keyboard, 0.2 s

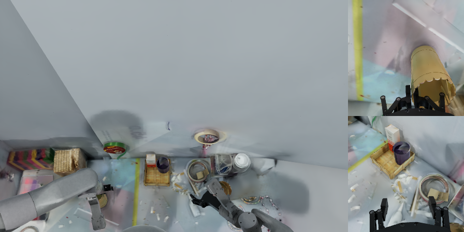R 85 1129 258, -58 56 59, 71 0 70, 70. L -312 1170 262, -3 99 11, -97 0 -25, 4. Camera 1278, -1 89 46, 100 2 0

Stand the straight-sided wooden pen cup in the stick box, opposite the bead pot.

L> r13 s1 x4
